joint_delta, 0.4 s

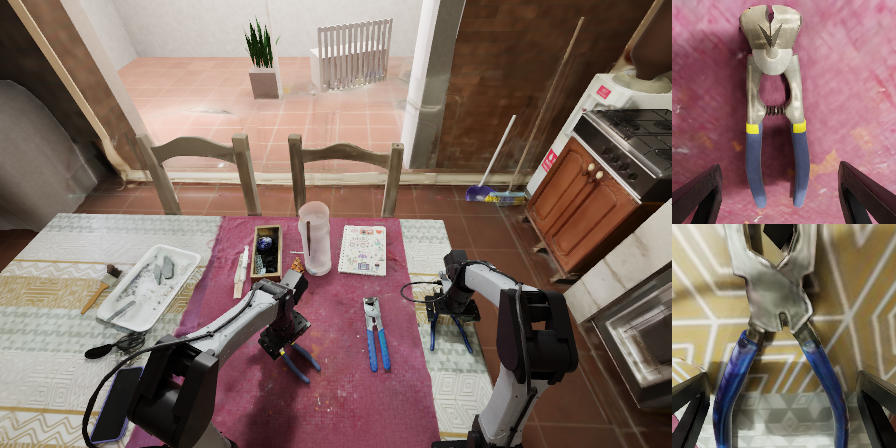R joints -4 110 70 -51 0 2, 331 -310 12, -2 0 -100, -11 -99 0, 98. L joints -26 97 66 -59 1 -70, 260 156 63, -2 -1 -100, 70 -71 -1, 75. Camera -47 29 855, 68 -2 -73, -4 -100 -1

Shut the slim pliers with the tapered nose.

R500500500500500500501 L501500501498490498501
